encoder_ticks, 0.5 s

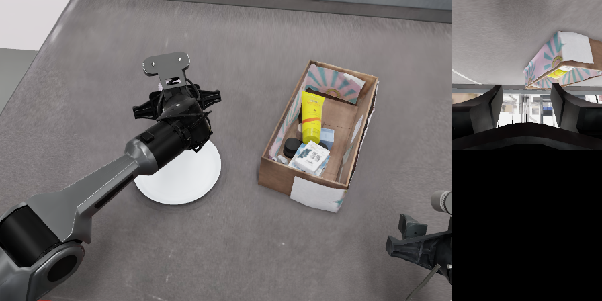R joints -16 50 -42 22 36 -27, 284 -324 188, 79 -1 -61, 0 100 -1, 64. L joints -35 127 -115 56 59 -76, 549 113 140, 78 30 -55, -36 93 0, 45. Camera 11 -50 704, 59 6 -81, 10 -99 0
1866,2621,1574,2304,2461,1737,64,1645,3490,735,2680,2718,1188,45

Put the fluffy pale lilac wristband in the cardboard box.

1866,2621,1574,2304,2461,1737,64,1558,3547,578,2634,2781,1282,41
